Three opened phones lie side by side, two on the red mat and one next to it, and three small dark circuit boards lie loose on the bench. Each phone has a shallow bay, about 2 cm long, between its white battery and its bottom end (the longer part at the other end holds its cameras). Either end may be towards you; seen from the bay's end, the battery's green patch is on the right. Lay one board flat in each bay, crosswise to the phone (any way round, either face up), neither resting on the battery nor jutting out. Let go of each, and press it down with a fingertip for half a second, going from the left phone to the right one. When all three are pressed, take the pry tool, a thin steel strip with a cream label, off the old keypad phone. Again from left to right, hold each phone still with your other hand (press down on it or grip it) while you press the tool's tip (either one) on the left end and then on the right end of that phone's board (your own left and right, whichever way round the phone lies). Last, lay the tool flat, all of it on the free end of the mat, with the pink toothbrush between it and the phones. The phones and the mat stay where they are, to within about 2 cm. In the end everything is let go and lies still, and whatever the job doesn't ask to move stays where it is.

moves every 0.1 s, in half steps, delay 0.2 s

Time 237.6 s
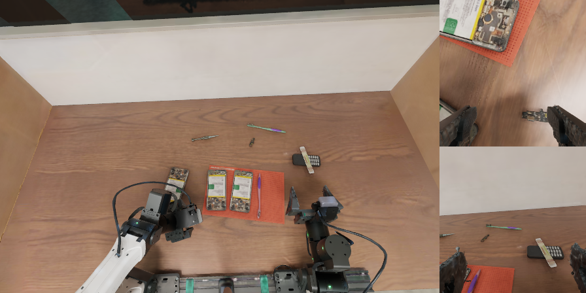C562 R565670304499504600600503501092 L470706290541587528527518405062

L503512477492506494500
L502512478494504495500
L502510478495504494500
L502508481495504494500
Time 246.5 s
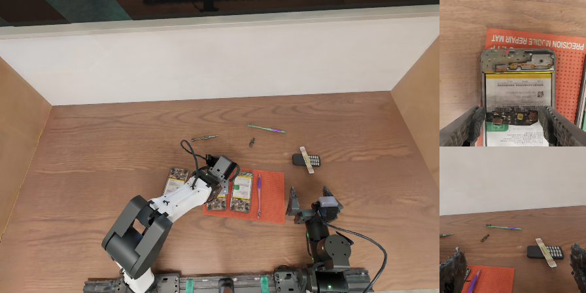C562 R565670304499504600600503501092 L493713325500592539600501497047

L523466533512500494500
L523466533512500494500
L523466533512502494500
L519472525511502496500
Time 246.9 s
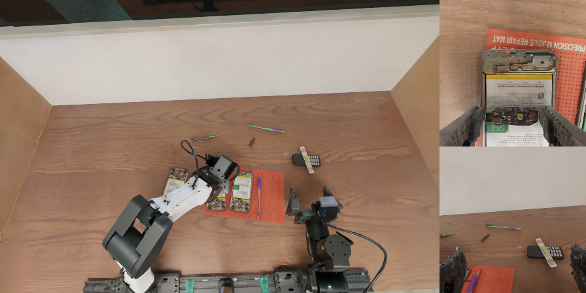C562 R565670304499504600600503501092 L493712326500592540600501498047

L512484514507502498500
L507490508
L504494505
L502496504
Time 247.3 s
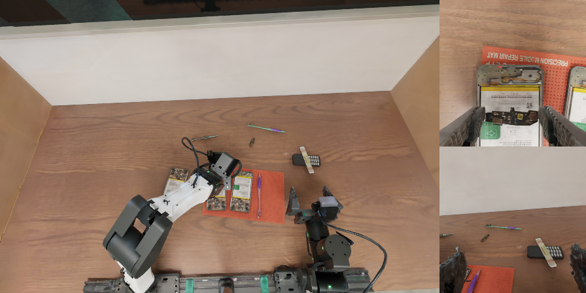C562 R565670304499504600600503501092 L495709328502590544600499498047

L502496501
hold
hold
hold
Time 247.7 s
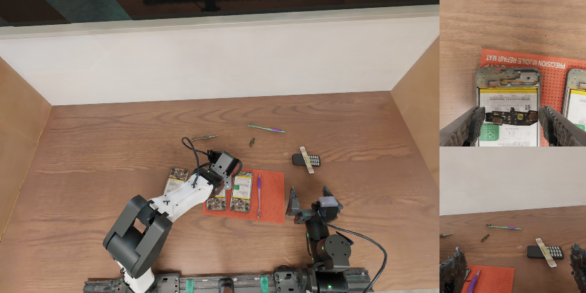C562 R565670304499504600600503501092 L495709329502590544600499498047

L500500510
L498504519499498502500
L497510533
L491520534495496504500
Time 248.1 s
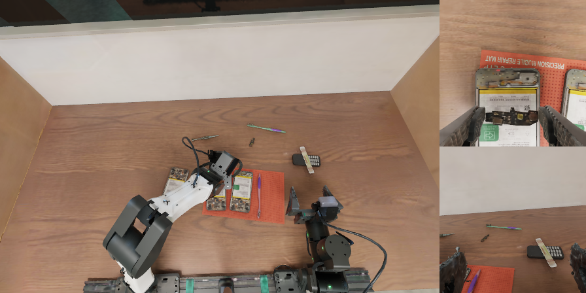C562 R565670304499504600600503501092 L496708330503589545600498497047

L483526532492496504500
L482520524492496504500
L484520518492498504500
L487520513493498502500
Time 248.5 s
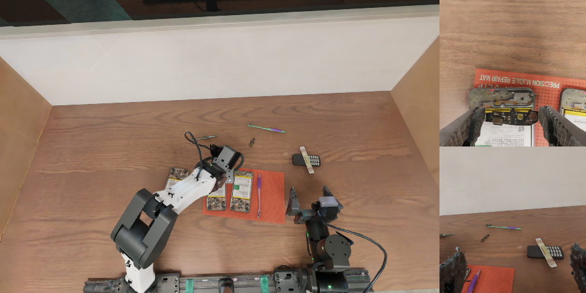C562 R565670304499504600600503501092 L497709336501589545600500498047

L487524513492498501500
L485522509492498501500
L486524502490498503500
L486528495490498503500
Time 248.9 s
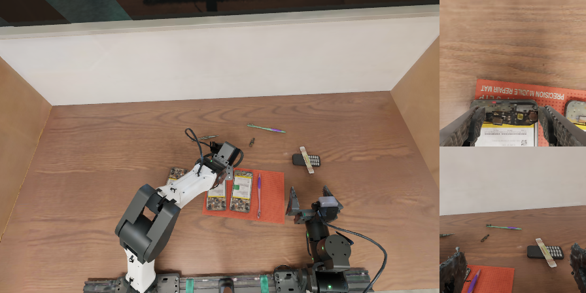C562 R565670304499504600600503501092 L497711338500590544600501498047

L488528493490498503500
L488526493492498501500
L488522493492498501500
L489518494493498499500
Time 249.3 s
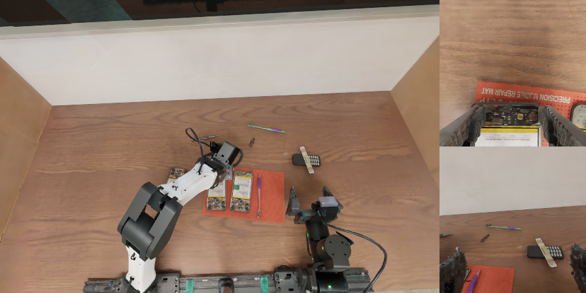C562 R565670304499504600600503501092 L496712338499590543600502498047

L489518494493498499500
L489518494493498499500
L489518494493498499500
L491516493493498499500
L493512492
L495508494
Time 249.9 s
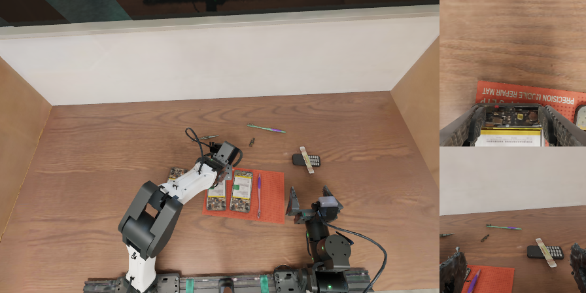C562 R565670304499504600600503501092 L495713338499591542600502498047

L496506495
L496506495
L498504496
L498504496
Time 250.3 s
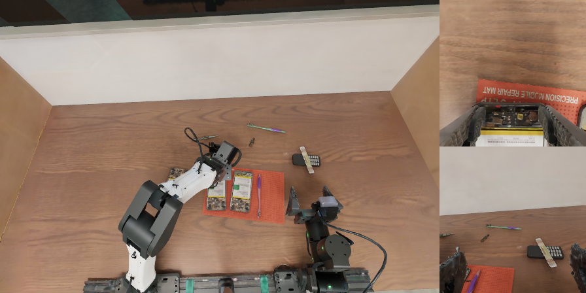C562 R565670304499504600600503501092 L495714338500591541600501498047

L497504498
L497504498
L497504498
L498502499
L498502499
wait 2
L500500500500500500514
L500500500500500500511
L500500500500500500505
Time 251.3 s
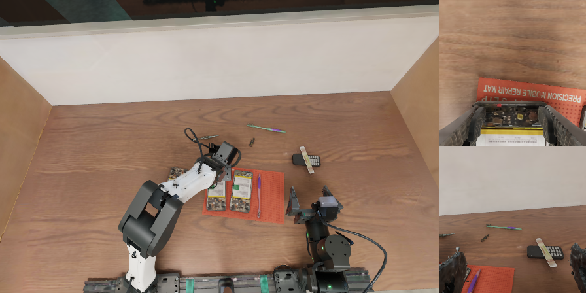C562 R565670304499504600600503501092 L495714337499592540600502498053

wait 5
L502486501503500500500
L502474504505500496500
L505450509511500493500
L510424513516500489500
L509420515519500489500
L509422515517500488500
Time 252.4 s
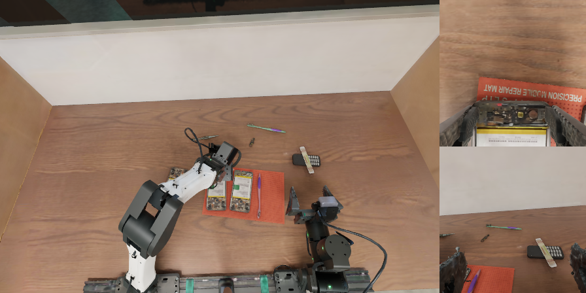C562 R565670304499504600600503501092 L495713337499591540600501498058

L507444511513500493500
L505460506509500495500
L505464506509500495460
L505466506508500496460
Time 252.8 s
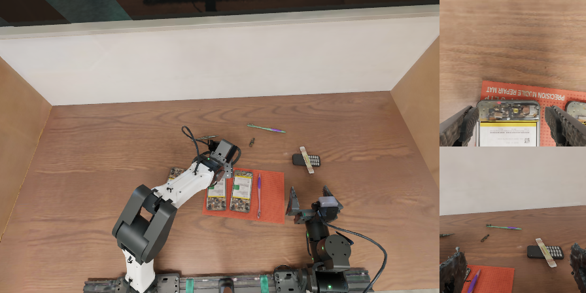C562 R565670304499504600600503501092 L496708338502590544600499498058

L504476505505500496464
L502486504504500498482
L502502501500500500500
L500512500499500502500
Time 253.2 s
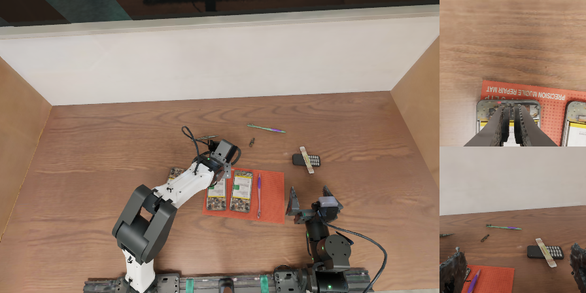C562 R565670304499504600600503501092 L496708338502590544600499498000

L500514500
L498522499495500504500
L498530496495500504500
L498532496494500505500
L498522499
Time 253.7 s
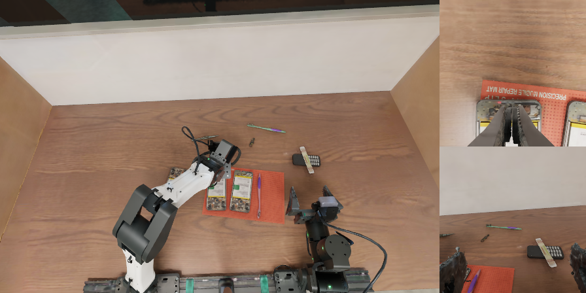C562 R565670304499504600600503501092 L495710338501590543600500498000

L498520499
L498522499498500503500
L498522499
L500524497495500504500
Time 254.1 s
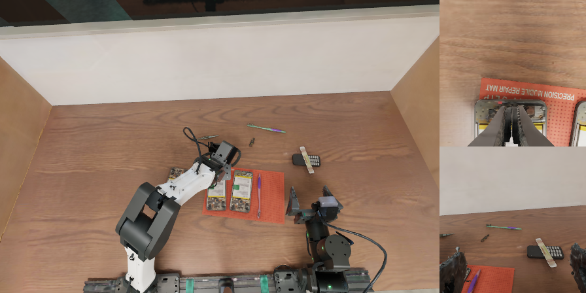C562 R565670304499504600600503501092 L495712338500591541600501498000

L498524496495500504500
L498518499
L500514500
L500514500
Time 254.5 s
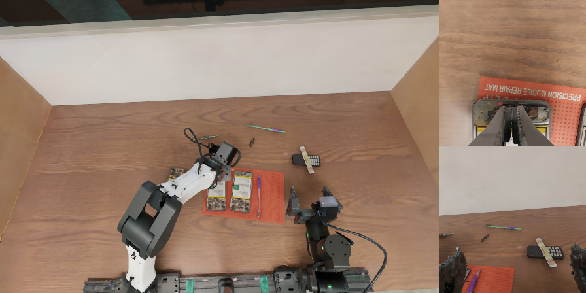C562 R565670304499504600600503501092 L495714337499592540600501498000

L500514500
L500514500
L500514500
L500512500
L500512500
R495506514495494496470 L500512500
R486512527491490493470 L500512500
R468534561476476482486 L500512500
R452544584466464471500 L500512500
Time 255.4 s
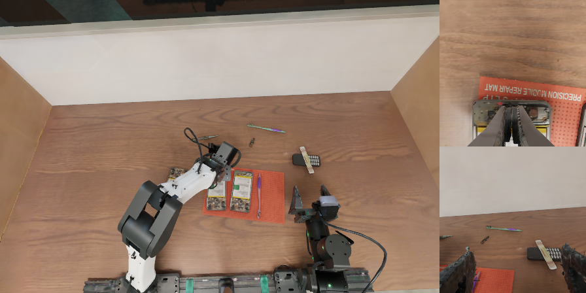C562 R565670306498505600600503502062 L495714337499592540600502498000

R440554603457452464500 L502498501500500500500
R434538608464446462500 L504484505504500498500
R430522613472442461500 L507454511511500493500
R429520614475440460500 L509424515516500489500
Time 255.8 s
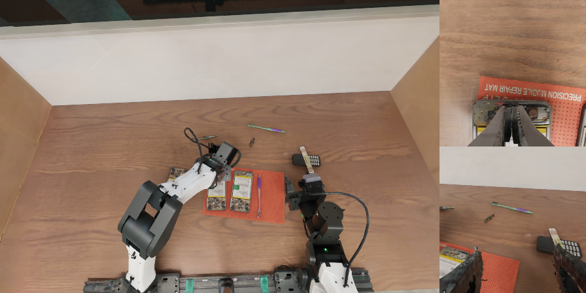C562 R559683322482534592598493521062 L495714337499592540600502498000

R426520615474438462500 L509416515519500489500
R426524615474438462500 L509408515520500488500
R428522616475438463500 L481416498520500490500
R426522618478438463500 L453426479519498495500
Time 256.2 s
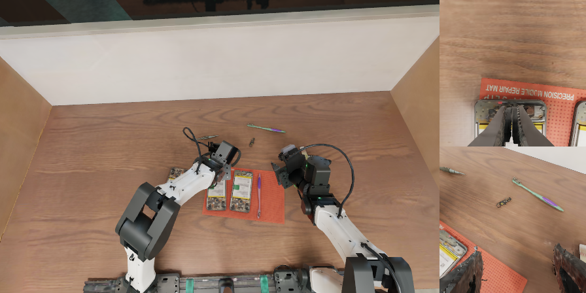C562 R550690341467560573586487550062 L495709338501590543600499498000

R430524620477438464500 L418428459520498498500
R430526620477438464500 L400424453523498500500
R438530609482444471500 L391422448524500501500
R446536600486450476500 L391424448526500502500
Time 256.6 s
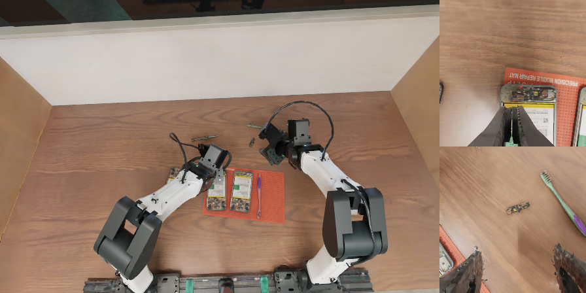C562 R541697359462581544565490576062 L484703331502588548600497501000

R464542566491466483500 L390430445526502505500
R476548544496478489500 L392434444524502506500
R485536516498486493500 L392436444522504507500
R488526509498490496500 L396440442521506506500
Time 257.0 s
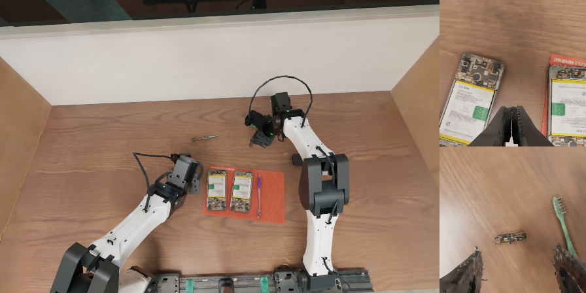C562 R535704372462588528548493587062 L464694322499582557600497505000

R490514503500494497500 L398446439521508506500
R489508504500494497500 L404448438521510506500
R490508503 L430458450516512505500
R490508503 L455466463514514505500
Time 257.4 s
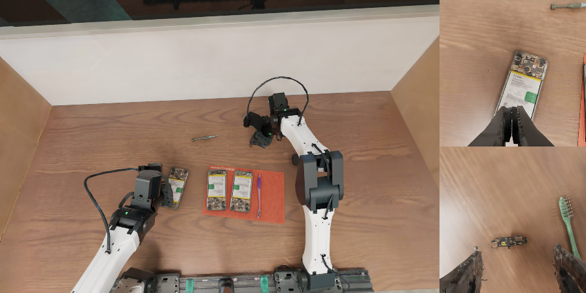C562 R534707372463589526547494588062 L443686312494576564599499511000

R490510503 L488482480508516503500
R489510501 L504490488505516504500
R492508501 L511494493504512501500
R496504499 L508494493504510501500
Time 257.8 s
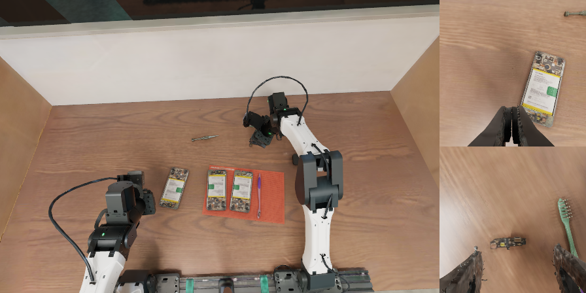C562 R534707373463589526546493589062 L437682308494574567600500508000

L506492495504506501500
L505492496504506501500
L504492498
L504498498
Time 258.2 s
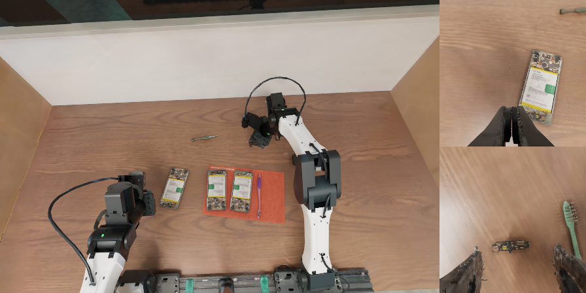C562 R533708373463589525544493589062 L437682307496573568600500506000

hold
hold
hold
hold
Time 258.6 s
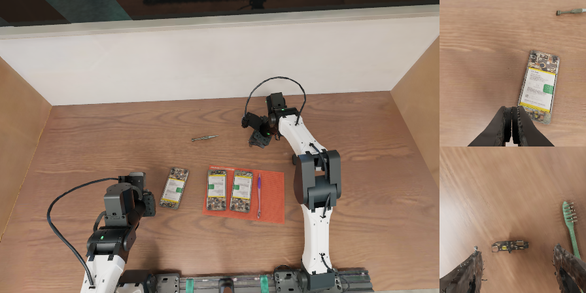C562 R533708373463589525544493589062 L438682307497573569600500504000

R498508499
R497518498497498500500
R495530496494498501500
R494538495493496499500
R492536494493496499500
R494526495496496499500
R494520495497498500500
R495514496
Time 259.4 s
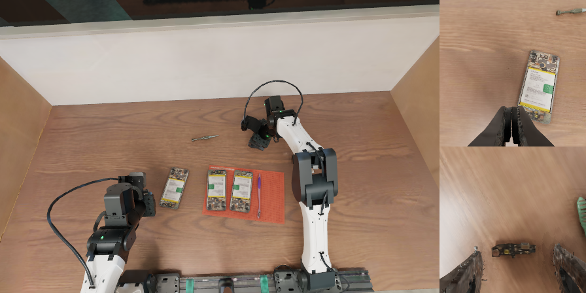C562 R533714372463591521543497590062 L438682307497573569600500504000

R495516496497498500500
R496522495494498501500
R496520495
R496514495
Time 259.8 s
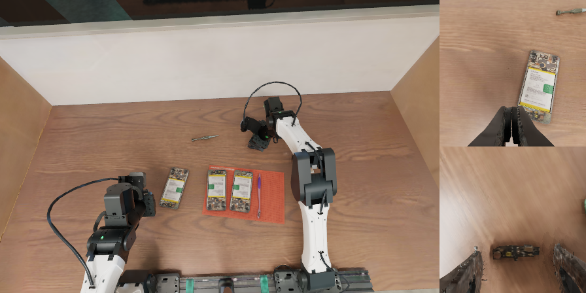C562 R533716372463591520543498590062 L438682307497573569600500504000

R495508496
R495508496
R496506495
R496508495
R496506495
R496506495
R496506495
R496506495
R496506495
R496506495
R499508494
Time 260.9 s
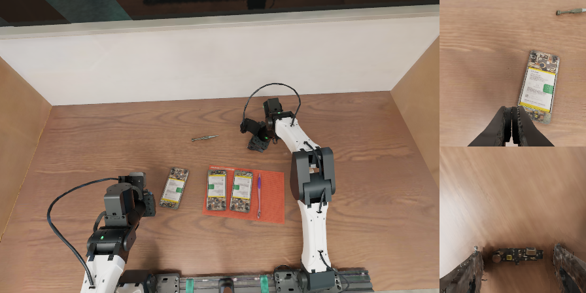C562 R533717371463591519543498590062 L438682307497573569600500504000

R499506494
R499506494
R501506496
R502506497
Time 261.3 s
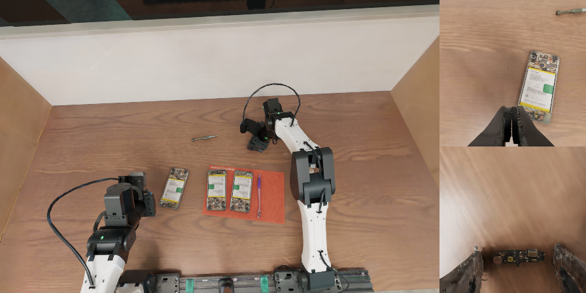C562 R532717371463591519542498591062 L438682307497573569600500504000

R502506497
R502504497498502499480
R501506496497502498480
R502506494497502498491
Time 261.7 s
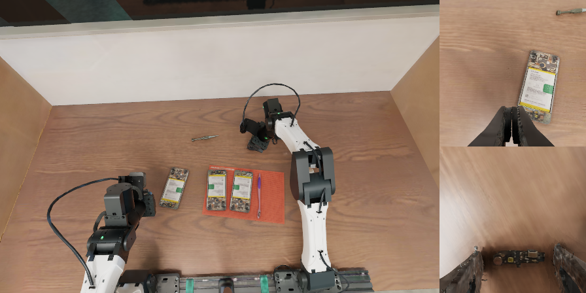C562 R532717371462591519542498591051 L438682307497573569600500504000

R502506494
R502504494
R504504495
R502504497498502499506
R502504497
R502502497
R501498498
R500476503503500500500
R499452507510500500500
R498428509514504501500
R495404509519508502500
R489396494521528506500
